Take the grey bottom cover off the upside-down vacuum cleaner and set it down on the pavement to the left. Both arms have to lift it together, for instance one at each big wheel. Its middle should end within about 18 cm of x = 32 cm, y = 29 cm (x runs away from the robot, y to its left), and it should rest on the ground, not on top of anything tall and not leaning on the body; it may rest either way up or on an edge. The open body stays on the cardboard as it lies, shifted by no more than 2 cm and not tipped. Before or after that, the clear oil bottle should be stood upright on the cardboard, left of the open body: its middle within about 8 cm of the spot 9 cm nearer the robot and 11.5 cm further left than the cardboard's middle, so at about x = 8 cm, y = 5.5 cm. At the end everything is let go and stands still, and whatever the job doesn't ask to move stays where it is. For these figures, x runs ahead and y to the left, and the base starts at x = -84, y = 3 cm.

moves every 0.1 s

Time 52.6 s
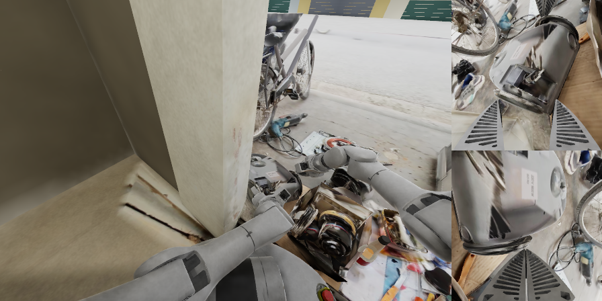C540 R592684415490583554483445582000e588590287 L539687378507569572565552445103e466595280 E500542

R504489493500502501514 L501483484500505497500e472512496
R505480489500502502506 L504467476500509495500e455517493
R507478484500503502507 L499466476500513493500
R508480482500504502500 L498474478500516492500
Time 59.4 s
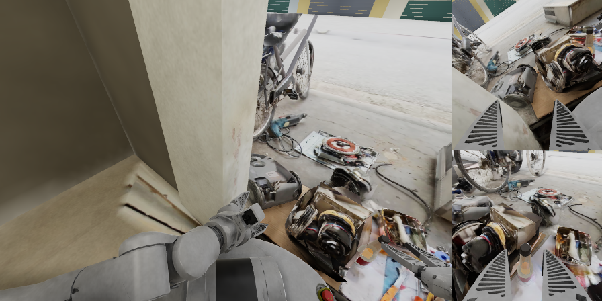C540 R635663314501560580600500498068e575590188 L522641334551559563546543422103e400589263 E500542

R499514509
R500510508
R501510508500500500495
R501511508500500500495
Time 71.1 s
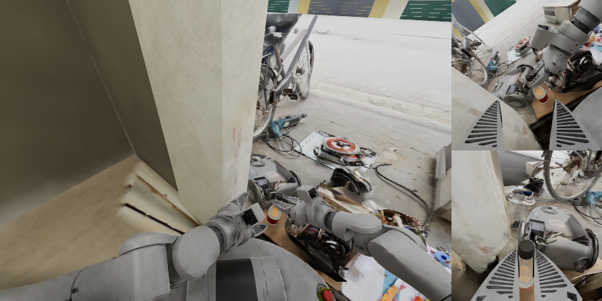C540 R551672363461561569587500550028e598600223 L522641334551559563546543422103e400589263 E500542

R498504501
R498504501
R498505501
R498504501
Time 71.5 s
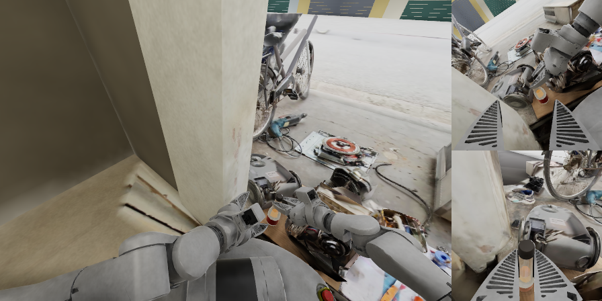C540 R551674363461561569587500550028e597600224 L522641334551559563546543422103e400589263 E500542

R498503500
R498503501
R498504501
R498503501
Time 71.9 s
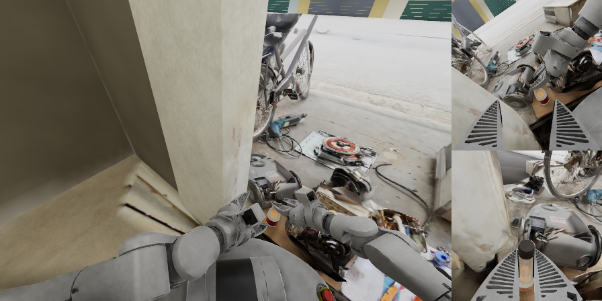C540 R551676364461561569587500550028e596600224 L522641334551559563546543422103e400589263 E500542

R498502500
R498502500
R498503500
R498504501
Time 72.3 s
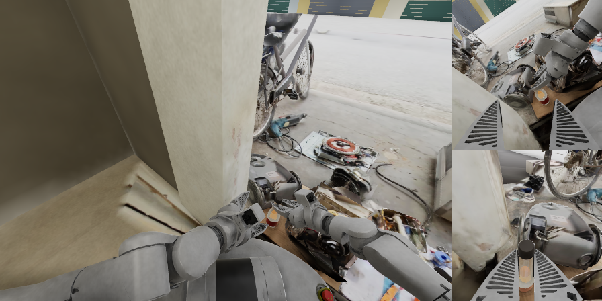C540 R551677363461561569587500550028e596601224 L522641334551559563546543422103e400589263 E500542

R498504501
R498503501
R498502501
hold
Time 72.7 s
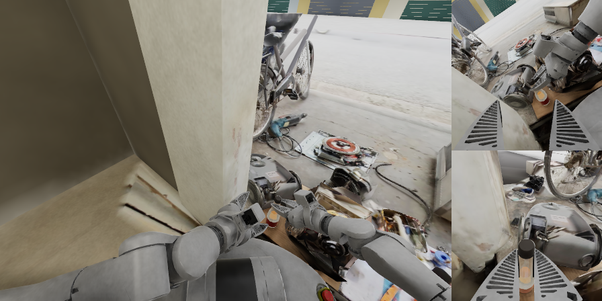C540 R550678364460560570587500550028e596601224 L522641334551559563546543422103e400589263 E500542

hold
hold
hold
R499501499
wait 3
R499501499500500500530
R499501499500500500530
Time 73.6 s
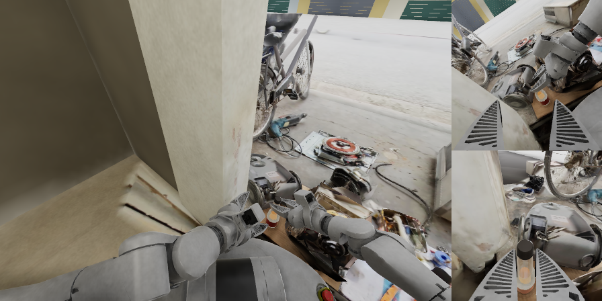C540 R550678364460560570587500550046e595601225 L522641334551559563546543422103e400589263 E500542

R499501499499500500519
hold
hold
hold
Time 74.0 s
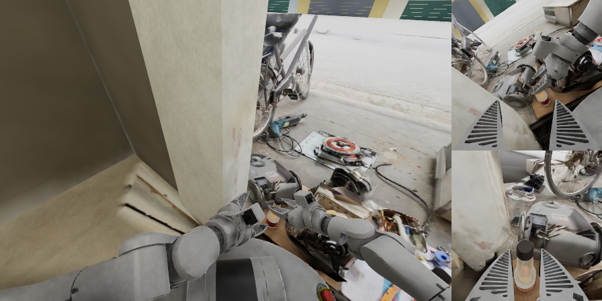C540 R550679364461561569587500550056e596601224 L522641334551559563546543422103e400589263 E500542

hold
R504489493
R508480486
R513475479
R513474474
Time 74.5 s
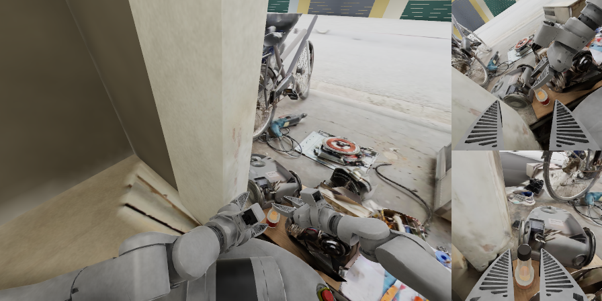C540 R553669360460560570587500550056e599597219 L522641334551559563546543422103e400589263 E500542

R511476474
R509481476
R508486481
R507489484
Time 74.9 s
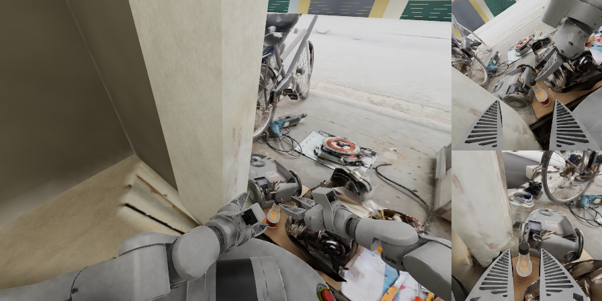C540 R557660353461560570587499550056e603592212 L522641334551559563546543422103e400589263 E500542

R503495489
R501500494
R502501498
R502500499
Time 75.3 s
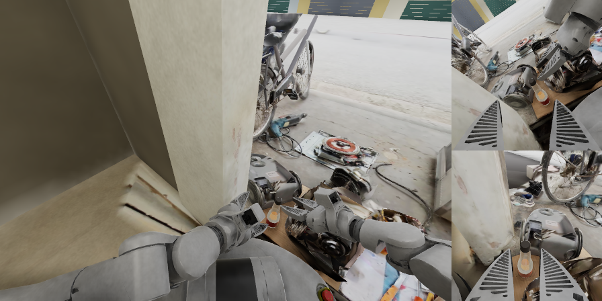C540 R557660351460560569587500550056e604591211 L522641334551559563546543422103e400589263 E500542

R502501499
R502500499
hold
hold
hold
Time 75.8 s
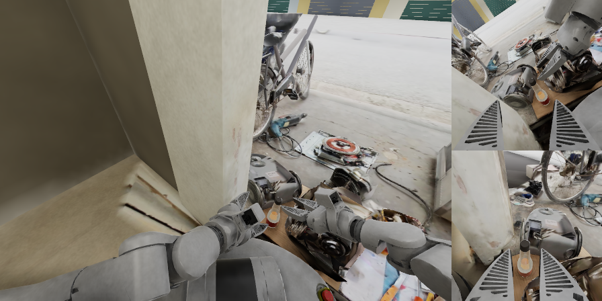C540 R558660351461561569587500550056e604591210 L522641334551559563546543422103e400589263 E500542

hold
hold
hold
hold
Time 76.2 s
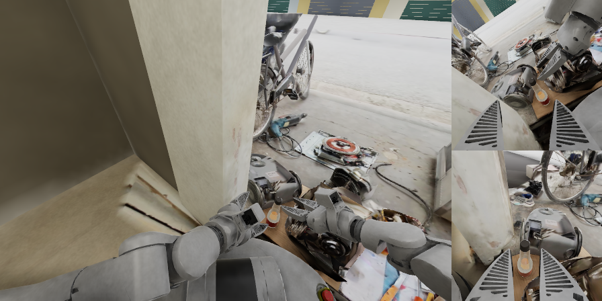C540 R558660351461561569587500550056e604591210 L522641334551559563546543422103e400589263 E500542

hold
hold
hold
hold
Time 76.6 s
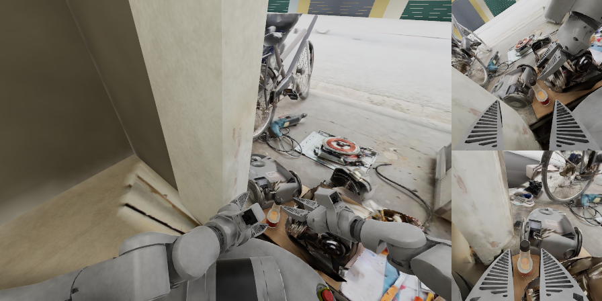C540 R558660351461561569587500550056e604591210 L522641334551559563546543422103e400589263 E500542

hold
hold
hold
hold
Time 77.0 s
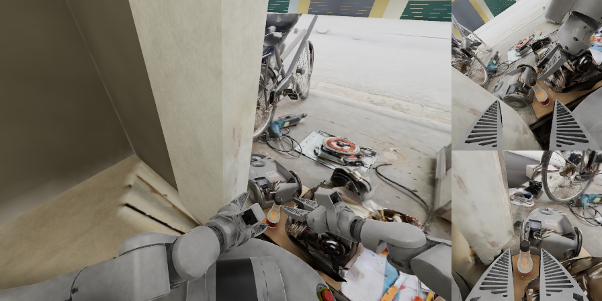C540 R558660351461561569587500550056e604591210 L522641334551559563546543422103e400589263 E500542

done
